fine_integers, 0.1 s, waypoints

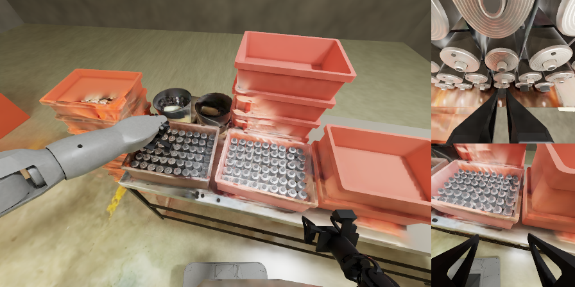R 282 -276 166, 80 -3 -60, -3 -100 1, 89. L 626 396 105, 11 56 -82, -98 19 0, 15. Base. Camera 159 60 743, 60 0 -80, 0 -100 0
28222,-27576,16640,27897,-313,14043,8932,62568,39617,10484,-16700,20214,5277,1502,0,0,0

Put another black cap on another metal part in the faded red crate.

28231,-27551,16620,27862,-312,14076,8931,62749,39936,10285,-16644,20379,5351,885,-34,8,6
